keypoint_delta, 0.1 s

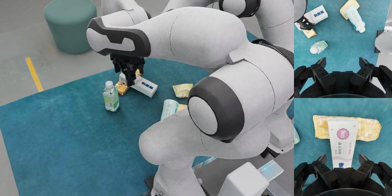R -47 885 946, 15 99 -8, 46 0 89, 85. L -86 656 705, 1 100 -3, 53 -3 -85, 85. Camera 955, 0 74 68, 100 0 0

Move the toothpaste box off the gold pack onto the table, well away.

R505527498494502502495502501
